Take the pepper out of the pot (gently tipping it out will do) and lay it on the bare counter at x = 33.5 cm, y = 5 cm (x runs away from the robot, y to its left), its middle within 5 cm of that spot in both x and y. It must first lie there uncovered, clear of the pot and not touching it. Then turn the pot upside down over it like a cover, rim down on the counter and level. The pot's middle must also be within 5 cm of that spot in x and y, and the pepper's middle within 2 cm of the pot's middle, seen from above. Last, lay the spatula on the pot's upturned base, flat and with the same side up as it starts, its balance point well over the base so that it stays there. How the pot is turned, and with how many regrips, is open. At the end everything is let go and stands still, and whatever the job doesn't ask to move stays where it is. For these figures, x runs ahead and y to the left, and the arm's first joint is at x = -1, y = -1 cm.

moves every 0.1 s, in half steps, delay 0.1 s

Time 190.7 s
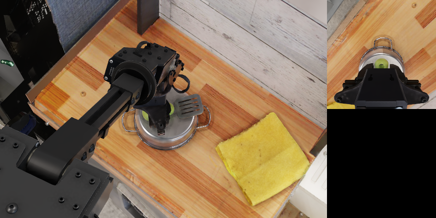C568 R498682323499600500511500401034

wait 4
R500488502502500498500
R501478504
R506440497504500499500
R508408489
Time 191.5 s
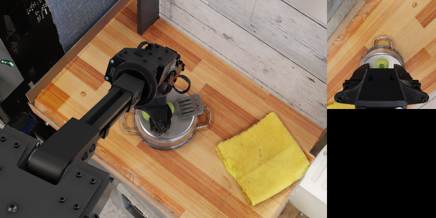C568 R497682322498600499511499401042

R520400464
R531412440
R523450456
R507480483
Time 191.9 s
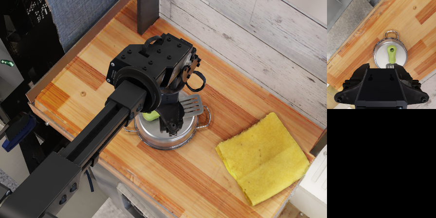C568 R502665316499600502511502401042

R499496494
R495500495
R495500495
R495498497
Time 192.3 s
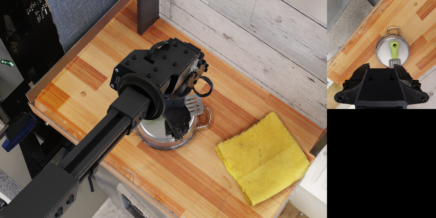C568 R503664315499600503509503400042

R497498496
R497498496
R497498496
R495498497
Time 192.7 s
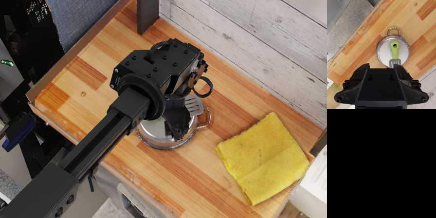C568 R503664315499600503509503400042

R495498497
R498496498
R496496499
R497498496
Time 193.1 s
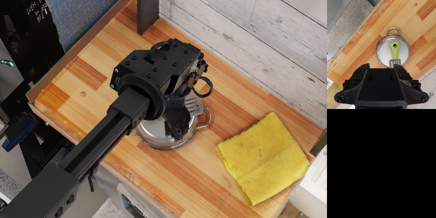C568 R503664314499600503509503400042

R497498496
R497498496
R495498497
R495498497
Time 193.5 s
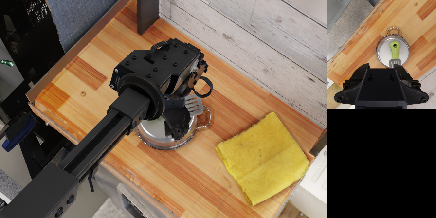C568 R503664314499600502509503400042

R495498497
R498498498
R498498498
R497498496
R497498496
done
